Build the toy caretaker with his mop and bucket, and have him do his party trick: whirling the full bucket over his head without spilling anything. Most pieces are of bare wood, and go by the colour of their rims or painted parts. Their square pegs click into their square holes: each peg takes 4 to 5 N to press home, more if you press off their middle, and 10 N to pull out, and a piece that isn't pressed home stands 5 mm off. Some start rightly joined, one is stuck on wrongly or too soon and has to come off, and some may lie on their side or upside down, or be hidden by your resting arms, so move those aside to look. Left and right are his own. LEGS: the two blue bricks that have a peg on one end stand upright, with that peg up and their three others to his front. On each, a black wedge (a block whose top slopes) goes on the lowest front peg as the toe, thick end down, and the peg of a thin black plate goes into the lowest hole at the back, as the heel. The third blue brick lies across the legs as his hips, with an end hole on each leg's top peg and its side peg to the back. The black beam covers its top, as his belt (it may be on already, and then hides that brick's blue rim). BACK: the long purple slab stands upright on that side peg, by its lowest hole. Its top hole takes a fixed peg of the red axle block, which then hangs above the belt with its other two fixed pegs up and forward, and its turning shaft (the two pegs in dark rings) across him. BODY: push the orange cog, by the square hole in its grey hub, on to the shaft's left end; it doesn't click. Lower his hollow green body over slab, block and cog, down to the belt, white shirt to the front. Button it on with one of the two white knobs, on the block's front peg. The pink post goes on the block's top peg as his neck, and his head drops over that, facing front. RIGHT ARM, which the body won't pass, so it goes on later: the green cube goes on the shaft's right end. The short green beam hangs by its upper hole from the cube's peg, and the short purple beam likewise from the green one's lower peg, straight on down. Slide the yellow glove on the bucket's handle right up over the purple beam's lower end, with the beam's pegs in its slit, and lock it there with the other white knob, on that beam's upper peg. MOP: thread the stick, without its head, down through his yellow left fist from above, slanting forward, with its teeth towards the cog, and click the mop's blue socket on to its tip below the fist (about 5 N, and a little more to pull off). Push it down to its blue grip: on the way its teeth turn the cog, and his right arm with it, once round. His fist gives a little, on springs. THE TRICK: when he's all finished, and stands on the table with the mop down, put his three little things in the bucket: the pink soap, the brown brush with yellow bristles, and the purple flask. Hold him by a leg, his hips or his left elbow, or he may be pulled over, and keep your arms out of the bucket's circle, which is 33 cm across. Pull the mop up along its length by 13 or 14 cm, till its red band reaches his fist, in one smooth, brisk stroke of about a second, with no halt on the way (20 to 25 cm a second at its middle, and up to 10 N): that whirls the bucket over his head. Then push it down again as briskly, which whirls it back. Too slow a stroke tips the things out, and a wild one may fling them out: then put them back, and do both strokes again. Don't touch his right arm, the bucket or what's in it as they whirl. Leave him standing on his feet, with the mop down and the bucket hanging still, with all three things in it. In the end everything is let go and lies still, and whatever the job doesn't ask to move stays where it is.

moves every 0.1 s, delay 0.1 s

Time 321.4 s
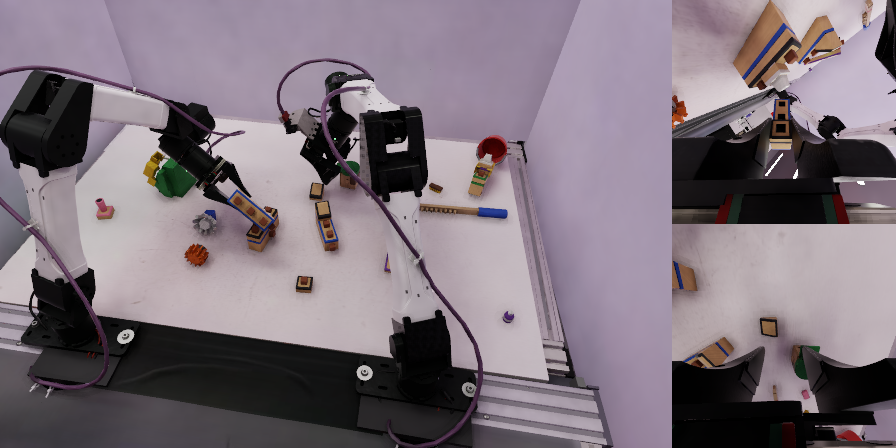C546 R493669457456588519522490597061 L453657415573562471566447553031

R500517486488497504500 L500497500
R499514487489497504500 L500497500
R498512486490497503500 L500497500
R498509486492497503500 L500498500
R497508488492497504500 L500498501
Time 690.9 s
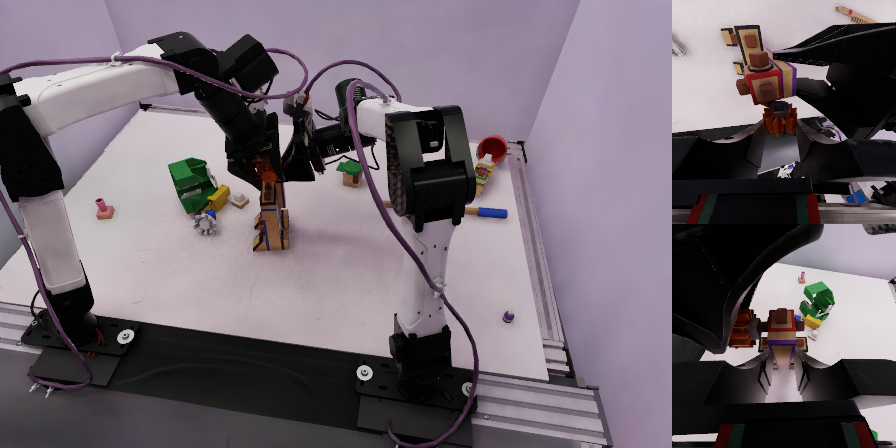C546 R469637419404527493492496600031 L469632406531592524594467503044

R500495498 L487516497493498508490
R500495497499499501490 L487516499494498509490
R499495496 L487516502495498509490
R499495495498499501490 L487516505496498509490
R499495495497499502490 L487516507497498508490
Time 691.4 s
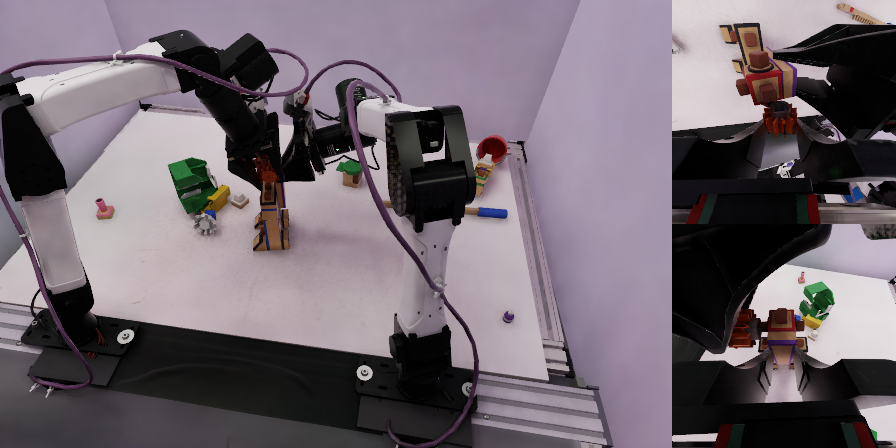C546 R469637419404527493492496600031 L469632406532592522594467504044

R499495495497499502490 L487516506497498508490
R499495495497499502490 L487516506498498509490
R499495495497499501490 L487516506499497509490
R499495495497499501490 L487516506499497509490
R498495494497499501490 L486516506499497509490
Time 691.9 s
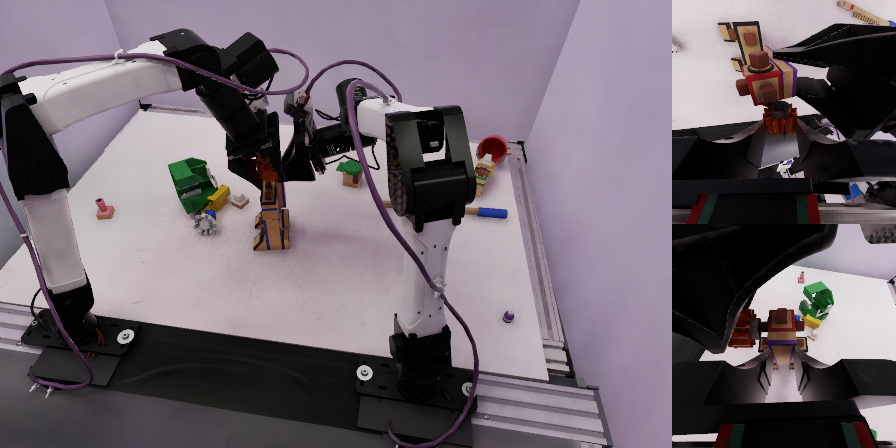C546 R469637419404527493492496600031 L469632406532592520594466504044

R498495494497499501490 L487516506499497509490
R498495494497499501490 L486516506499497509490
R498495494497499501490 L486516506499497509490
R499495496498499501490 L488514503498497509490
R499495497 L490511501497497510490
R499496498499500501490 L492508498495497510490
R499496500500500501490 L494506496495497510490
R500495500 L490509496496497509490
R500494499 L486513495496497509490
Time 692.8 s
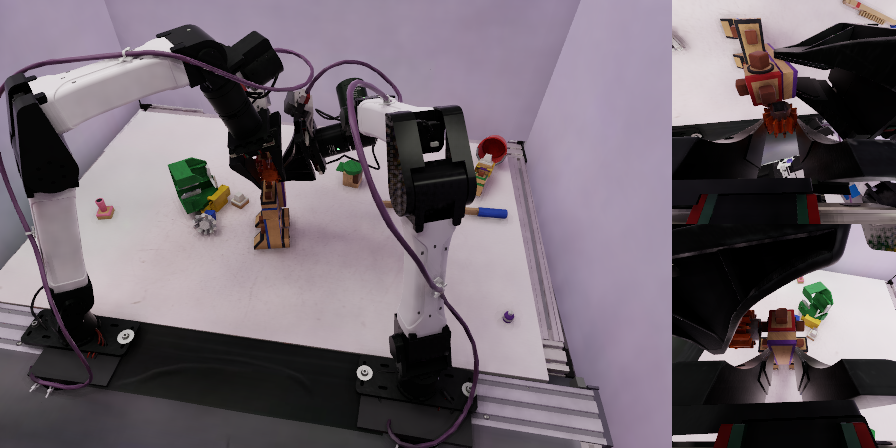C546 R469637419404527494492494600031 L470632406528594518595470505044

R500494498 L482515494497497509490
R500492498499500502490 L478518494496497510490
R500492498 L476520494496497510490
R500491497 L473522494496497511490
R499492496 L475521496496497511490
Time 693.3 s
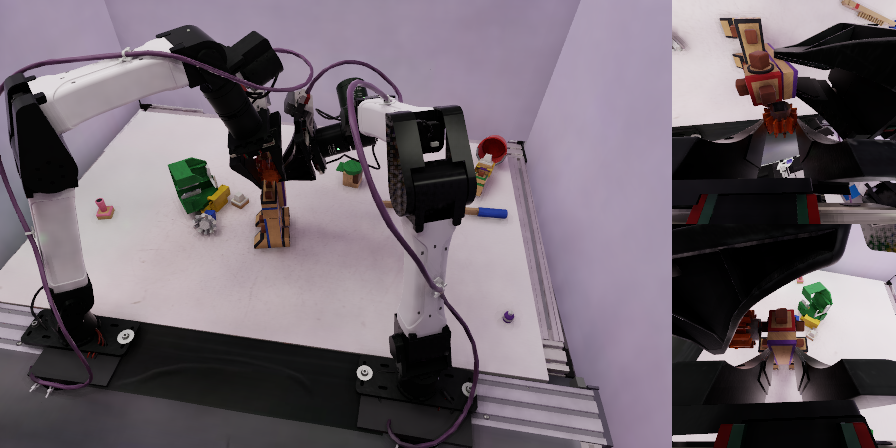C546 R469637419404527494492494600031 L470632406530593519595468505044

R499493495498499502490 L477520499496496511490
R498494494497499502490 L479518501496496511490
R498494493497499502490 L481517503497496511490
R498494493496499502490 L481517503497496511490
R498495493496498502490 L482516505498496510490
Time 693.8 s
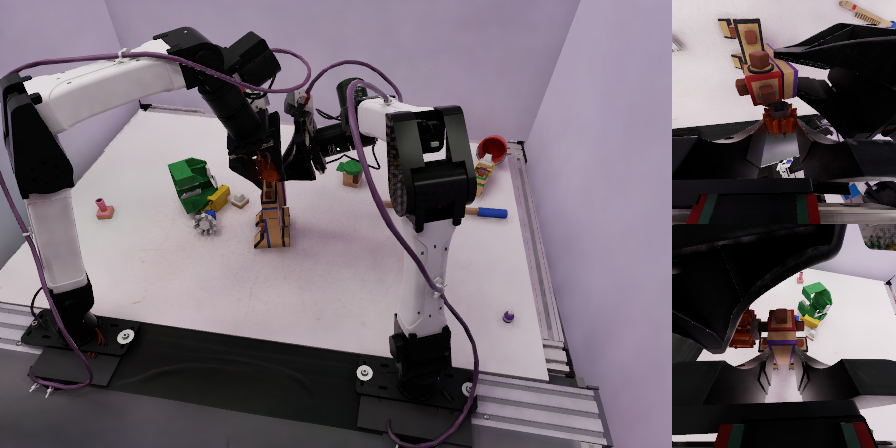C546 R469637419404527494492494600031 L470632406531593519594467505044

R497495492496498502490 L484514507499496510490
R497496491495498502490 L486513510499496509490
R497496491495498501490 L486513510499496509490
R497496491495498502490 L486513510499496509490
R497496491495498502490 L486513509500496508490
R497496491495498502490 L486513509500496508490
R497496491495498501490 L486514510500496508490
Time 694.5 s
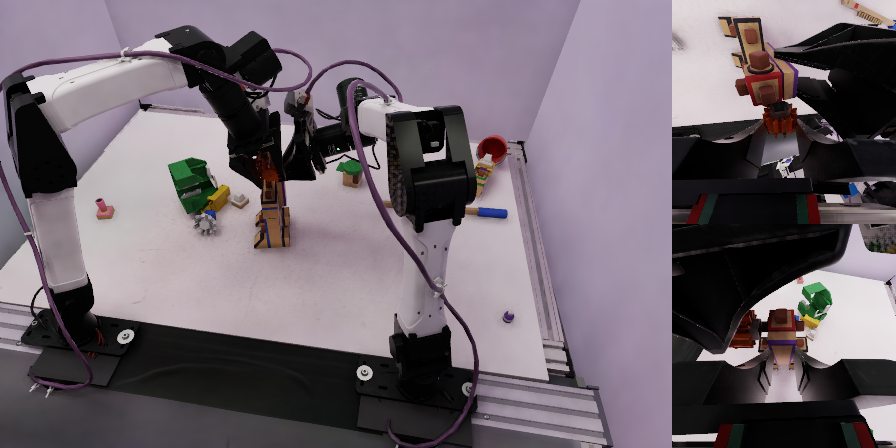C546 R469637419404527494492494600031 L470632406530594518595468505044

R497496491495498501490 L486513510500496508490
R497496491495498501490 L486513510501496508490
R497496491495498502490 L486513510501496508490
R497496491495498501490 L485514510501496508490
R498496493496499501490 L488512506501497508490
R498496495497499501490 L490511502502498508490
R499497497 L492510499503498508490
R499497498499500501490 L493509496503499507490
R499496498 L490512496503499508490
R499495498 L485515498503498508490
R499495498 L482518498501498508490
R499494498 L479521498501498509490
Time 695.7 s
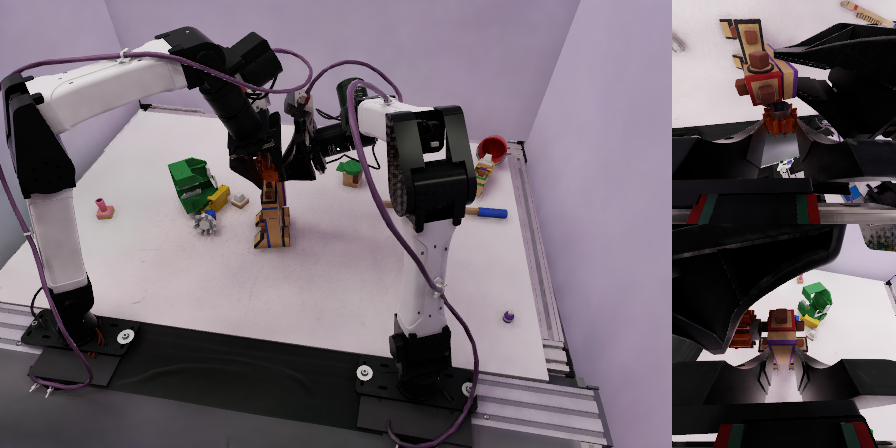C546 R469637419404527494492494600031 L470632406531593521594467504044

R500493498 L476524497499498511490
R500492498 L473527495499498513490
R500492498500499502490 L471529495498498514490
R500491498 L469531495497497515490
R500491498 L467533495496497517490
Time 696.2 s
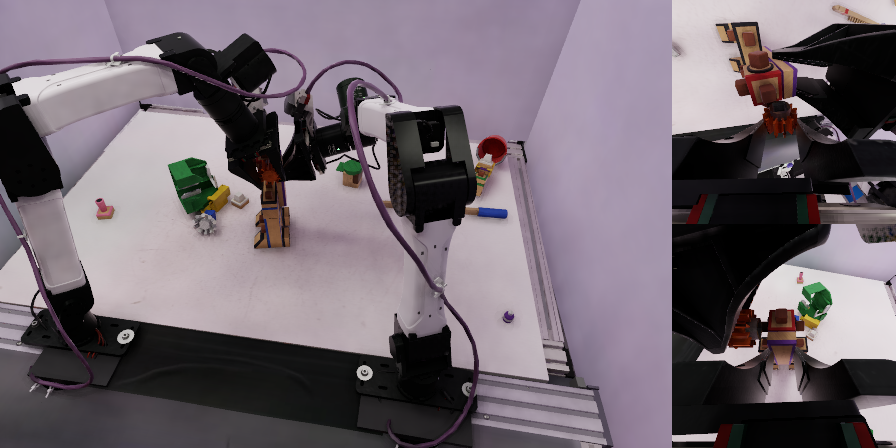C546 R469637419404527494492494600031 L470632406535591523593463503044

R500490498 L464535495495497518490
R499491497 L467533497496497518490
R499492496498499502490 L470530500496497517490
R499494495497499502490 L472528502496496517490
R498495494496499502490 L475526504497496516490
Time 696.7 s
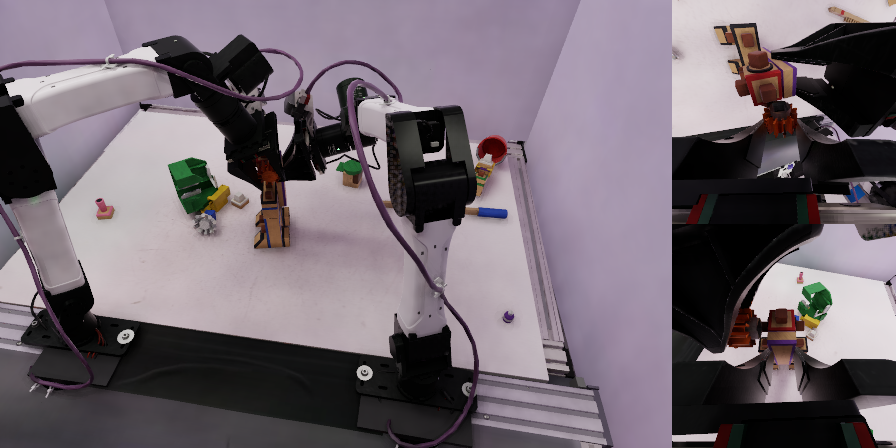C546 R469637419404527494492494600031 L470632406537590524592462502044

R498494492496498502490 L475526506497495516490
R498492491496498502490 L474525508496493517490
R497492490496498503490 L477524508497494516490
R496492490495497503490 L480523509498495514490
R495492489495497503490 L483522509499496512490
R495491489496497503490 L486521510499497511490
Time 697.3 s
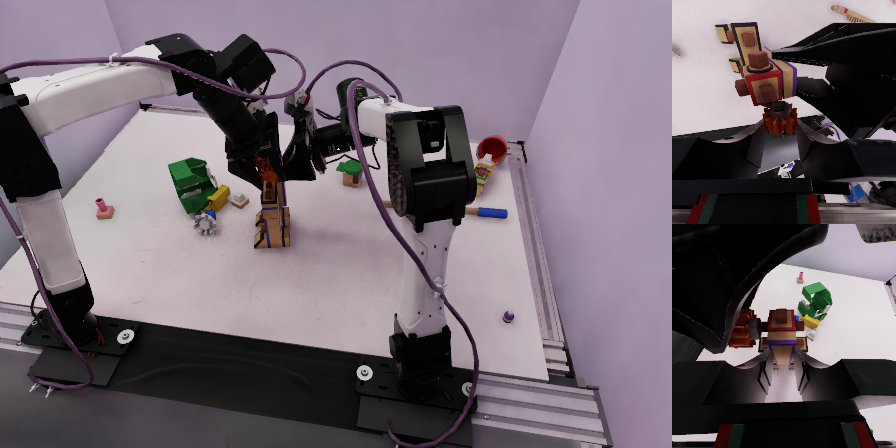C546 R469637419404527494492494600031 L470632406535591523593464502044

R496496489494497502490 L487518511502497509490
R497501489493498500490 L488514512504497508490
R498501490493499500490 L485515511504495509490
R499502490493499500490 L482516511503494510490
R499502491493499500490 L479517510503493511490
R500502492493500500490 L476518510503492513490
R499498491494499501490 L476521509501493513490
R499495491495499502490 L475524508499493514490
R498493491496498503490 L474525508498493515490
R498494491495498502490 L476524509499494514490
R498495491495498502490 L478522511500494513490
R497497490494498502490 L480520513501495512490
R497497490494498501490 L481520513501495511490
R497497490494498501490 L481520513501495511490
R497497490494498502490 L481520513501495511490
R498497490494498502490 L481520513501495511490
R497497490494498501490 L481520513501495511490
R497497490494498501490 L481520513501495511490
R497497490494498502490 L481520513501495511490
R498497490494498502490 L481520513501495511490
R497497490494498501490 L481520513501495511490
R498497492495498501490 L483517508499495511490
R498497493496499501490 L485515503497496511490
R498497494496499501490 L487513499495496512490
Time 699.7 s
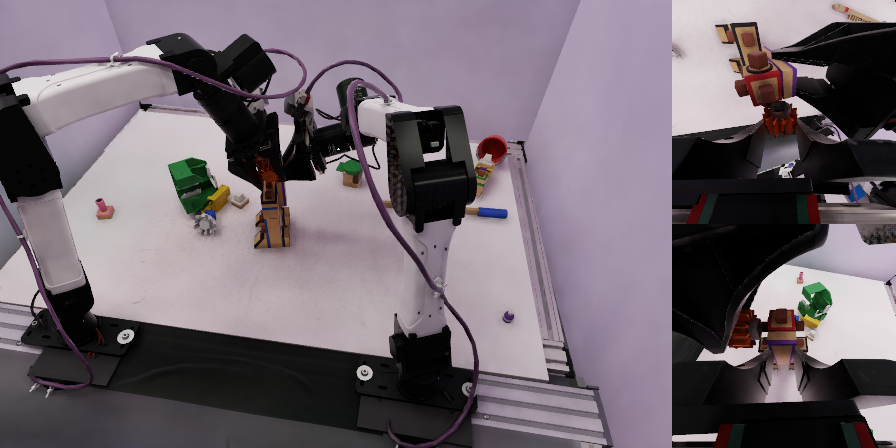C546 R469637419404527494492494600031 L470632406534591523593464502044

R499497495497499501490 L488511497494496511490
R499497496 L489510494494496510490
R499497496 L489510494495497509490
R499497497498500501490 L490509492495497508490
R499497498 L491508490494498508490
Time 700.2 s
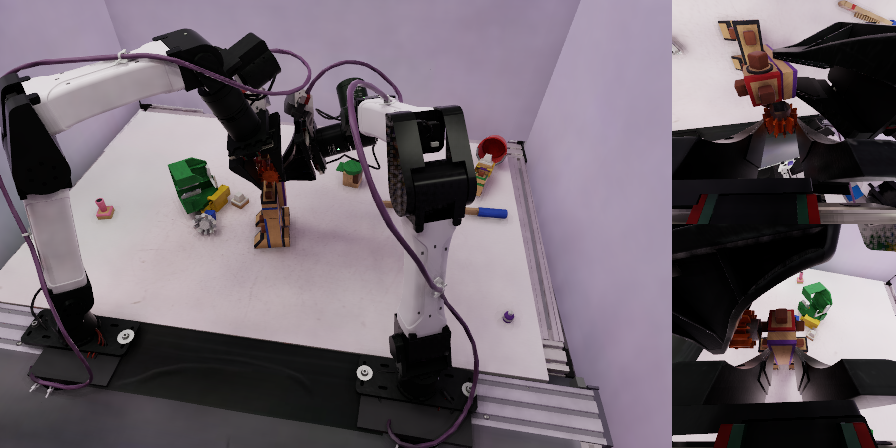C546 R469637419404527494492494600031 L470632406531593520594467503044

R499497499 L492507487493498508490
R499497499499500500490 L493506485492499508490
R499497500 L493506486493499507490
R499497499 L492506487494499506490
R499497500 L492506488495499506490
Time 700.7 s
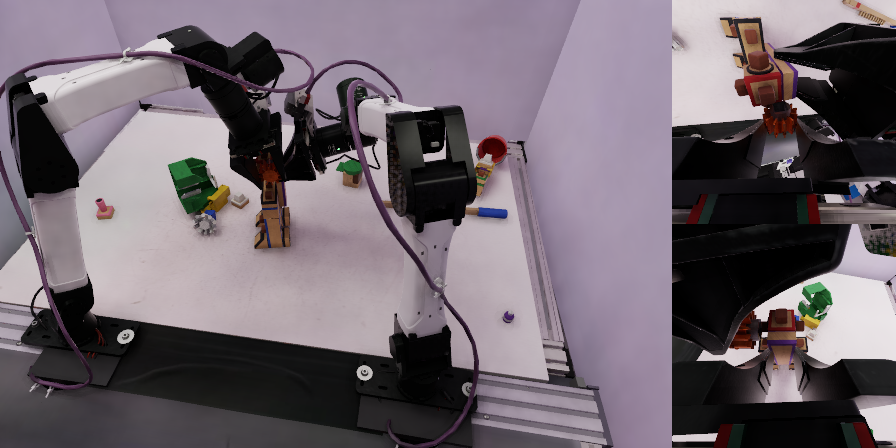C546 R469637419404527494492494600031 L470632406529594519595469505044

R499497500 L492506489495499506490
R499497500 L492506489495499506490
R499497500 L492506488495499506490
R499497500 L492506488495499506490
R499497500 L492506489495499506490
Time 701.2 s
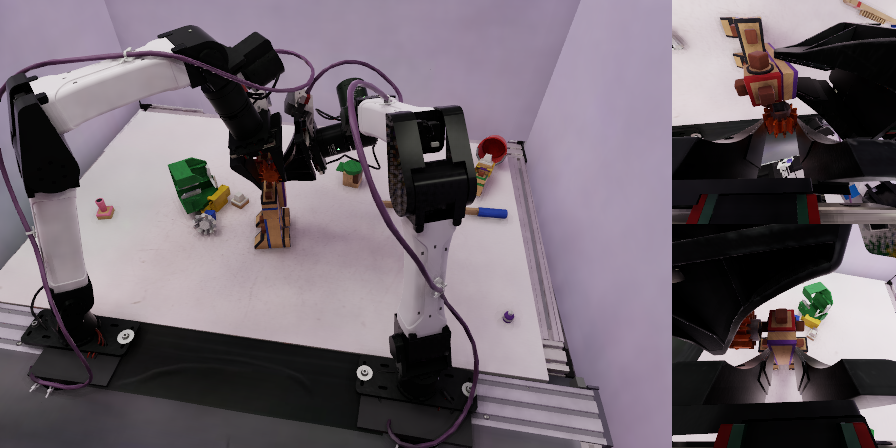C546 R469637419404527494492495600031 L470632406529594518595470505044

R499497500 L489509488495499506490
R499497501 L487511488495499506490
R499497501 L485513488495499506490
R499497501 L483515488495499506490
R499497501 L482516487495499506490
R499497501 L481518486494499507490
R499497501 L481518486494499508490
R499497501 L481518486493499509490
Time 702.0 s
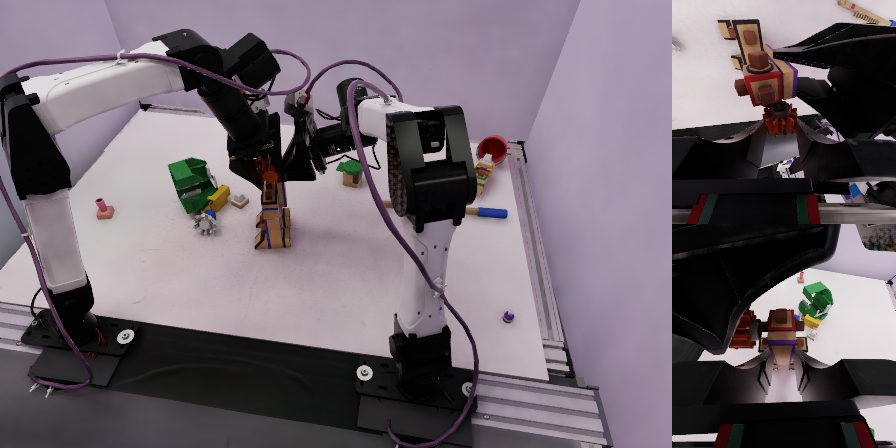C546 R469637419404528494492495600031 L470632406532593520594466504044

R499497501 L480518487493499510490
R499497501 L481518486492499510490
R499497501 L481518486492499510490
R499497501 L481518486492499510490
R499497501 L481518487492499510490
R499497501 L480518487493499510490
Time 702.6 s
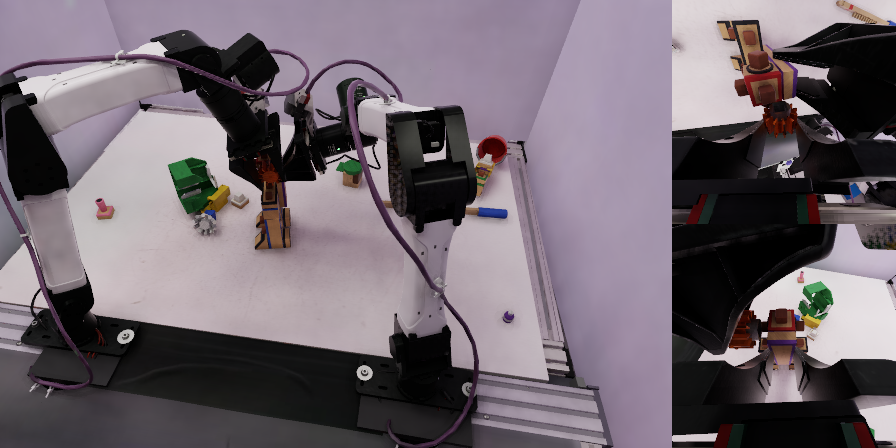C546 R469637419404528494492495600031 L470632406533592520594466504044

R499497501 L480518487493499510490
R499498501 L480518487493499510490
R499498501 L481518487492499510490
R500498501 L481519487492499510490
L481519486492499510490
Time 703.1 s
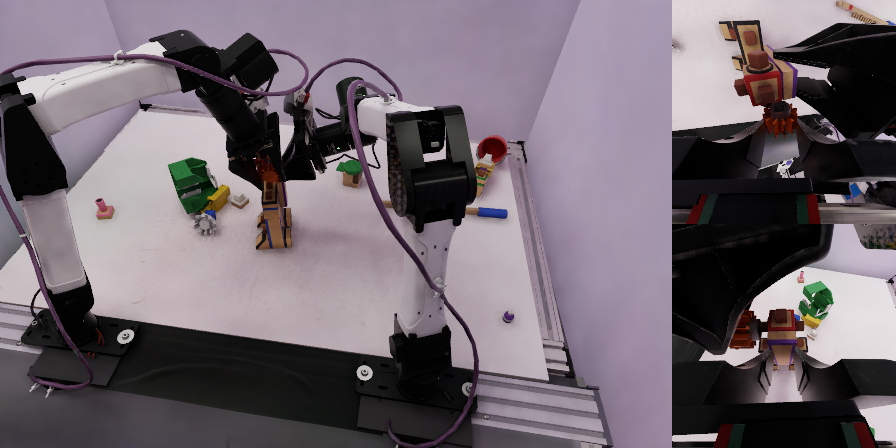C546 R469637419404528494492495600031 L470632406533592521594465504044

L481519487492499511490
L481519487492499511490
L481519487492499511490
L481518487492499510490
L481519487492499511490
L481519487492499511490
L481519487492499511490
L481518487492499510490
L481519486492499510490
L481519487492499511490
L481519487492499511490
L482519486491497509490
L484520484489496507490
L483520484489496507490
L483521484489496508490
L483521484490497509490
L483521484490498510490
L483521484490498510490
